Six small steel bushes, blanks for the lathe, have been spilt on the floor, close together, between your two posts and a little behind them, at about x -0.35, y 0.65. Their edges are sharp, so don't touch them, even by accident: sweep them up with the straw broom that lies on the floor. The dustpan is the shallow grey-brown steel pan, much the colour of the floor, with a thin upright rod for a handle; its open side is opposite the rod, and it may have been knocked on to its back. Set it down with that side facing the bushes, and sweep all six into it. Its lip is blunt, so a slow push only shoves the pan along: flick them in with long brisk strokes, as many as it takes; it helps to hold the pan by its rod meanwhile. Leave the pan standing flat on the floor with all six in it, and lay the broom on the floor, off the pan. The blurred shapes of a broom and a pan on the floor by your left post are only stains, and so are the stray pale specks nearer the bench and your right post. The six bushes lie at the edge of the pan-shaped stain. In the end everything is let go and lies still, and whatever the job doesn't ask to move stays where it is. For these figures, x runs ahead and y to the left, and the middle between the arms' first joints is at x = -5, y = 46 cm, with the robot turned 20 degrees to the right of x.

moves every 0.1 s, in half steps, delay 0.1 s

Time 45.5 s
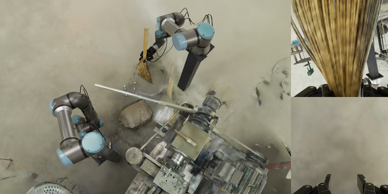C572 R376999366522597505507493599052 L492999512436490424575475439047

L477456507554512465500
L478456510553520461500
L480462515547532456500
L480468519542544453500
L482474525535554452500
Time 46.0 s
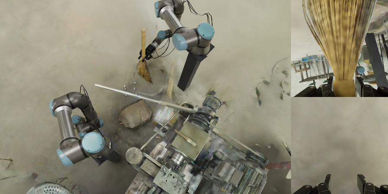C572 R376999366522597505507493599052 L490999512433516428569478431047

L484476530528564454500
L487478534522574457500
L490478535518582462500
L492476536512588468500
L496476531509594476500
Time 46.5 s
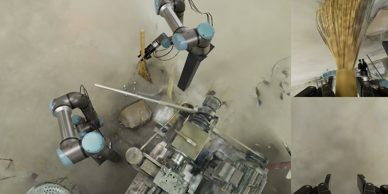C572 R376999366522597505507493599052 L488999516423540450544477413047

L499474530506598483500
L503474528503602488500
L504474524503604495500
L507474523503604499500
L510474520504604502500
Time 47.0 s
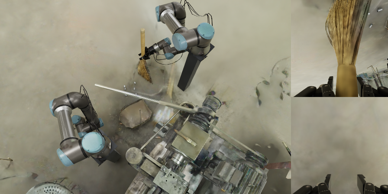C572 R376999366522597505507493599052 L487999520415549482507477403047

L511474518505604503500
L514474517506602505500
L516476518508600506500
L516476518510590507500
L515478516510578507500
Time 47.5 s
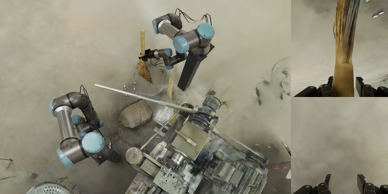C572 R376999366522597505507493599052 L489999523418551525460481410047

L510482511506554505500
L508488506505534504500
L504492502503518503500
L502496501501510503500
L500498500499504502460
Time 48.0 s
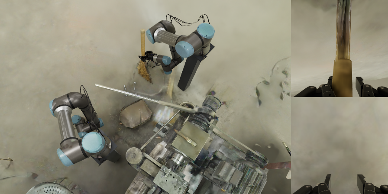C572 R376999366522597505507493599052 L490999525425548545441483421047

L500500500500502500460
L500500500500500500460
hold
L500500500500500500460
L500500500500500500468
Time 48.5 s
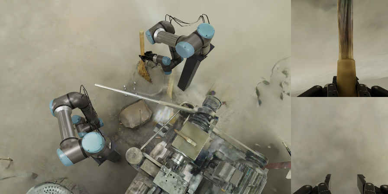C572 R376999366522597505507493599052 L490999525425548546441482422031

L500500500500500500468
L500500500500500500468
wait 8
L492482498500496500490
L484464497501494498490
L441460486503478497490
L397460479509464495490
L350468462511448494490
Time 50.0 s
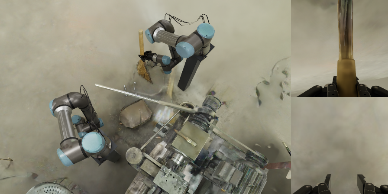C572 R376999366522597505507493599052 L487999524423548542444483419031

L317476448514436493490
L294482431516428494490
L285486418518424495490
L283490402517424497490
L286492390519424498490
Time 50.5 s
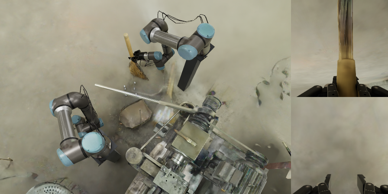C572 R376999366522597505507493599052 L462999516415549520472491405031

L309496385516432499490
L329502383515440500490
L378514397511456501490
L420524410506472501490
L456522418504484502490
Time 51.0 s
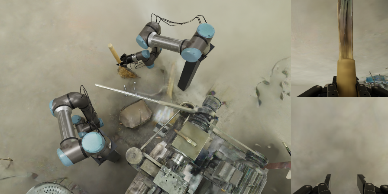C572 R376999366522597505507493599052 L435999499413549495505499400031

L484520420502492501490
L497512406
L507506391
L511502377
L514502365
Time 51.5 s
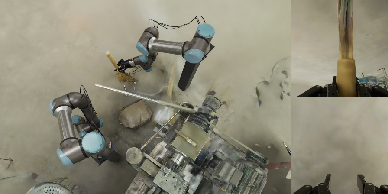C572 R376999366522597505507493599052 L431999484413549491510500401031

L516502360
L515500357
L516500355
L516500355
L517500369
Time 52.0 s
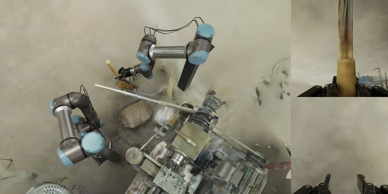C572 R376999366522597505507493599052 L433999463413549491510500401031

L514500383
L508490435
L503480484
L496476547503500499490
L489470594504500500490
